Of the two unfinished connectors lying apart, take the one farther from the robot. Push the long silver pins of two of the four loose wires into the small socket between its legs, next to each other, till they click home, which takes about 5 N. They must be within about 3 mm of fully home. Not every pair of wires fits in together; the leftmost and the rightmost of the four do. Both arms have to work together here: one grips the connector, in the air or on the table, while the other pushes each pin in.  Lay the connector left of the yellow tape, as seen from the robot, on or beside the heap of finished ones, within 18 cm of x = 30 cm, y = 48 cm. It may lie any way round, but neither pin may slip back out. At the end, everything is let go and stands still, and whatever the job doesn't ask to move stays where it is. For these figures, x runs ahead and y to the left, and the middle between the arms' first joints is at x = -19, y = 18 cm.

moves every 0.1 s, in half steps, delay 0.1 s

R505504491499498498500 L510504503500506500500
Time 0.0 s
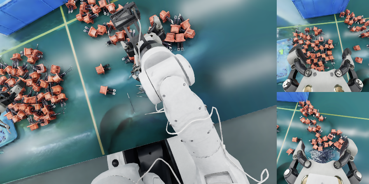C577 R471632309463559572589500547121e529625200 L355626269483558579598500521120e359611143

R509508484497494495500 L519510506500512500500
R520520466492488491487 L538522511502522499489
R529528452487484488486 L554532516502532499489
R535532446486482485481 L559540513501536498485
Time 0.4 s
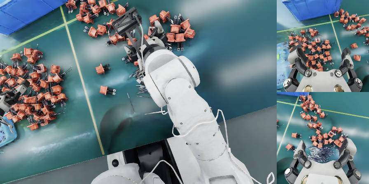C577 R473634304460563567585498552113e532623198 L361628271494557582600499508114e358610143

R536530444488482484489 L558540515500536500490
R525520466493490489494 L534524510500522500494
R523522465491488489489 L536524511501522498491
R527528452489482486490e551474490 L552530515502532499492
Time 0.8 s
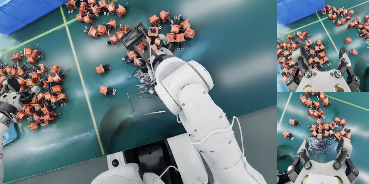C577 R478640295460572557579495562096e540620194 L371635274512556582599499486101e357610144

R522522467492490491494e546476493 L536526511500522500495
R523524465491488489490 L534526510500522500492
R528530454489482486490 L552530515502532499492
R522522467493488489494 L534526510502522499495
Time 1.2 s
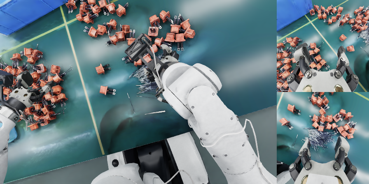C577 R483645287460578548571494570083e548616193 L381640276529555578594498467090e355610148

R522526467490490491490e540472499 L534524512502522499492
R526532456487484488491e550462500 L552534515502532501493
R522526467491488489494 L536524513500522500495
R522528467491488489491 L534524512501522498492
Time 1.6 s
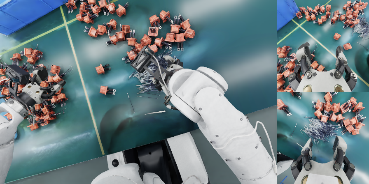C577 R487650279462584538564494577071e555610192 L390646279543554572586499450081e355610155

R526536456489484486492 L550532515502534499493
R522528467493488489495e536466505 L534528510500522500500
R520528466491488489492e540462512 L531526514502522501493
R528540456488482486492 L548536514502532499494
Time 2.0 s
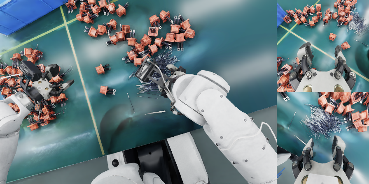C577 R491655273465589530556494583062e560606191 L397651281556553564576499435073e355610162

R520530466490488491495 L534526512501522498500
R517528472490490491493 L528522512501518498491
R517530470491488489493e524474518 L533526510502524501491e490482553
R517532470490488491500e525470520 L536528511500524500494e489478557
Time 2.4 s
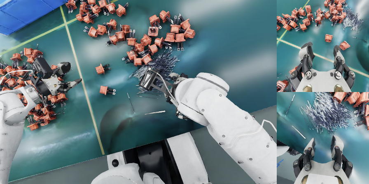C577 R495661266469593521547496588052e564602193 L405656283567551554563499422064e356610171

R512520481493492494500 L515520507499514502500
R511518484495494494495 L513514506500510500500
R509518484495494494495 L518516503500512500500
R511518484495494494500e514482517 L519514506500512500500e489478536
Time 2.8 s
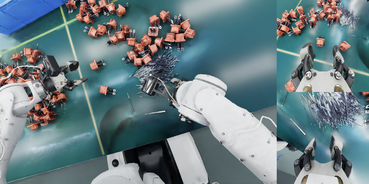C577 R497666262472595515542498591047e567598196 L409660284573551546554499416061e355607179

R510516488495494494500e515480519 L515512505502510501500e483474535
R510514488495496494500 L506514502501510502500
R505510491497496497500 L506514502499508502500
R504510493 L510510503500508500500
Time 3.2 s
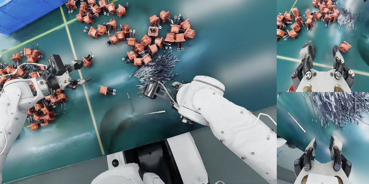C577 R498669259475596511539499592045e569596198 L412663285576550541547500412061e354604185

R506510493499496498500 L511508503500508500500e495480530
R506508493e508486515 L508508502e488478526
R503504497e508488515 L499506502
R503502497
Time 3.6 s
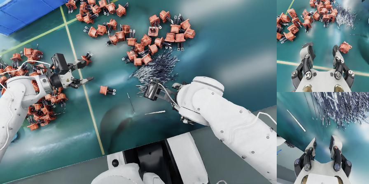C577 R499670259475596510537500593045e570594199 L414664286578550538544500410061e354601190

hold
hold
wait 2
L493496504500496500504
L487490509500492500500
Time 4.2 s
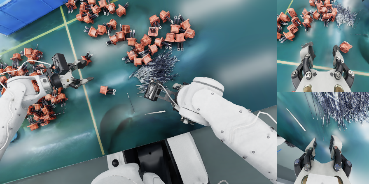C577 R499670258476596510537500593045e570594199 L414664286578550538544500410061e354601190

L473488519500484500500
L465488527501478498500e481490488
L461494526500476500500e483490489
L465502519499480502500
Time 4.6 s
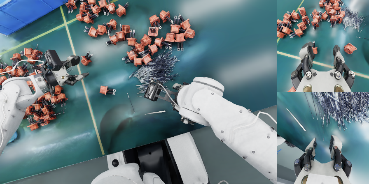C577 R499670258476596510537500593045e570594199 L408662291572550548556500417064e352600188

L476502516500484500500
L480506513500486500500
L484506512500490500500
L487508509500492500500
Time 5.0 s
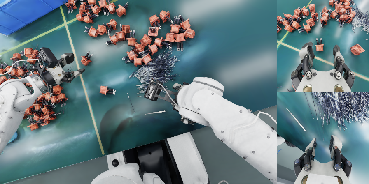C577 R499670258476596510537500593045e570594199 L403662294566550556565500424064e351600186

L489506507500492500500
L492506506500492500500
L491506508500492500500
L491504508500494500500
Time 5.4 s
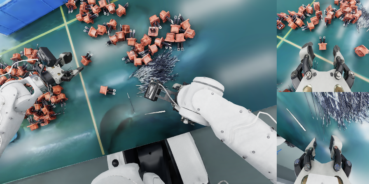C577 R499670258476596510537500593045e570594199 L400663296562550560569501428064e351601186

L495504503
hold
hold
hold
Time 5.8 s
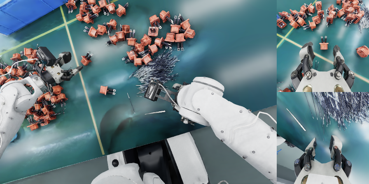C577 R499670258476596510537500593045e570594199 L399664297561550562571501429064e352601186

hold
L505510504498500499496
L510518509
L516528515
L520536518500500500500
L518536516
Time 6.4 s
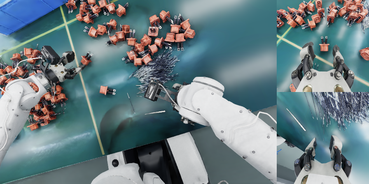C577 R499670258476596510537500593045e571593199 L401668299561550562571500430061e355602189

Re505492512 L515530513
Re506490514 L511520512
L510514507
L505506504500500500460
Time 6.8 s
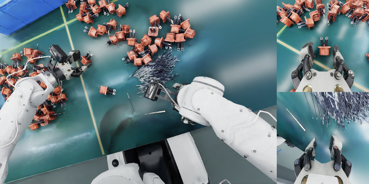C577 R499670258476596510537500593045e571592200 L404674302560550562572500430061e360603193

L502502501500500500460
L502500501500500500460
L500500500500500500460
L502500501500500500460
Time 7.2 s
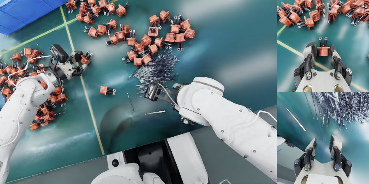C577 R499670258476597510537500593045e571592201 L404674302560550562572500430041e361603194

L500500500500500500460
L500496500497502503490
L501490498496504507490
L501482496489510516490
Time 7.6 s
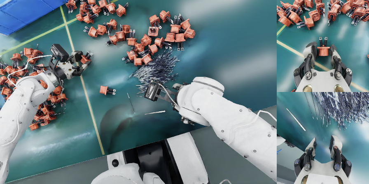C577 R499670258476596510537500593045e571592201 L404674302560552561571500430041e361603194

L502474494483512522490
L506470493484514525490
L509474490484514526490
L511482484482514526490
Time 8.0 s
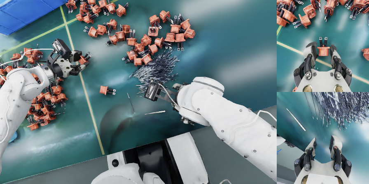C577 R499670258476596510537500593045e571592201 L404671300554569549565502424041e358599196

L513486483482516526490
Re503494511 L514494481482516526490
Re503494511 L514498481482514526490
L513508483482514526490
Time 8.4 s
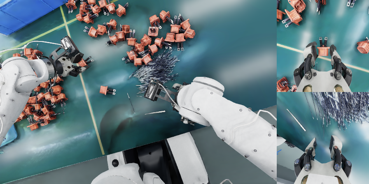C577 R499670258476596510537500593045e572591201 L405671295543584532557503418041e359596201

L513514485482514524490
L507518490487510517490
L504518495492508512490
L499516498495504509490
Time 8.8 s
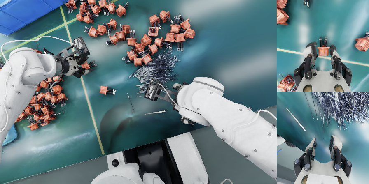C577 R499670258476596510537500593045e572591202 L407674292532593519550501413041e365594208

L500512500496502505490
L500506500498502501514
L498504499499500502512
L498504499499500502510
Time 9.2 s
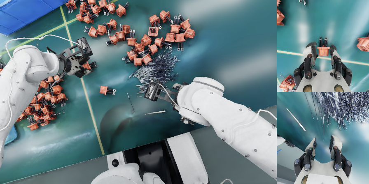C577 R499670258476597510537500593045e572591202 L407675292529594517548501413046e367593210

hold
hold
hold
hold
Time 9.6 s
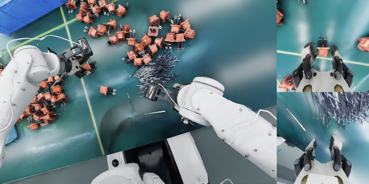C577 R499670258476597510537500593045e572591202 L407676292529594517549501413052e367593209

L498498499504500495500
L498498499505500491500
L495500496510500482500
L499498498514500473500
L492500493515498469500e457502468
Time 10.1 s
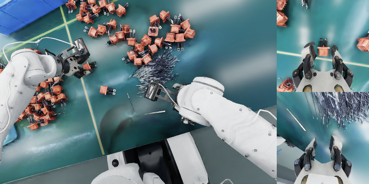C577 R499670258476597510537500593045e572591202 L408675293538590522548501412052e363594206

L494500492515498469500e463500470
L490502493515500471500
L494502492515500469500
L490504493515498469500
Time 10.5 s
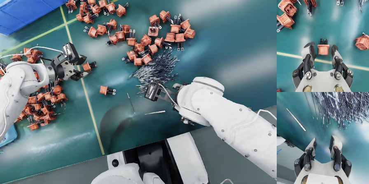C577 R499670258476597510537500593045e572591202 L407674292558575533548501412052e357595201

L488506492515498469500
L489506495515500469500
L490508493514500469500e517504511
L493508496505498483500
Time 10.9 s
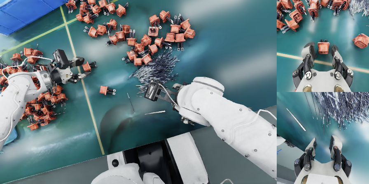C577 R499670258476597510537500593045e572591202 L406673292574554541548501412052e357597198

L492510498
hold
hold
hold
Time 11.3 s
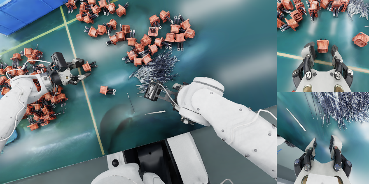C577 R499670258476597510537500593045e572591202 L405674291576550542549500413052e358597199

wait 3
R499512502499498498467
R499522504497496495467
R499528504498496493479 L499500502
R497530503499498496495 L499500502502502501500
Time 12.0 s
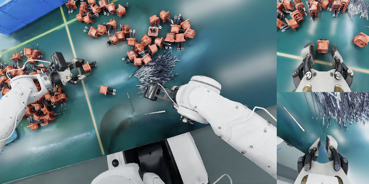C577 R499673258478597508535500594014e571593203 L405674291575550542549500413052e358597199

R498524499
R500518500 L499502502
R500514500 Le502490513
R500510500 L499498502e502488515
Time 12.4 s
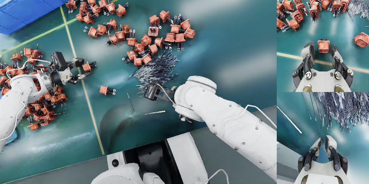C577 R499677259479597508535500594012e569595204 L406674292576550542549500413052e359597200

R500508500 L496502501499504502500
R500508500 L497500503
R500508500
R500506500 L501498502
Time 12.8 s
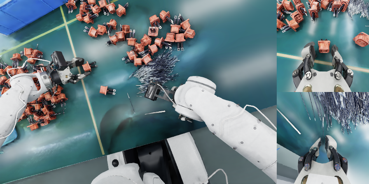C577 R499679259479597508535500594012e569596204 L405674292576550541547500412052e359596202

R500506500500500500488 L499498502501500498460
R501504498498500499488 L499498502501500498460
R502504499 L500500500500502500460
R502504499 L500500500500502500467
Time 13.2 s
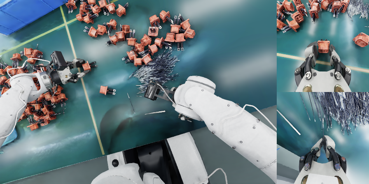C577 R499679259479597508535500594000e568596204 L405674292576550541547500412034e359595202

R502504499 L500500500500500500467
R503502497 L500500500500500500467
R499492496501500502500 L500486500500504500490
R495482494503502505500 L501472498500508500490
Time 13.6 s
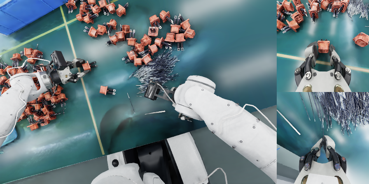C577 R499679259478597508535500594000e569596204 L405674292577550540547500411034e359595203

R476472489503502509500 L502448492500516500490
R460466482505502512500 L505432485501524498490
R466474481503502509500 L503446490502518499490e475458513
R457482477503502509500 L504458480502520501490e480460517
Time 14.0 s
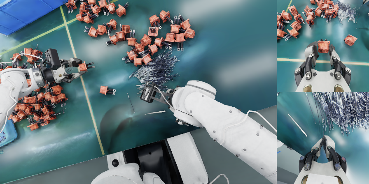C577 R494674257473596511536499593000e570595201 L406664290581549531536499407034e355590203

R443482473503502511500 L506466458501532502490
R451486475502500509500 L507472471500522500490
R452490479502502507500 L509484469500522500490
R440490476503502509500 L512490452500530500490e501472519
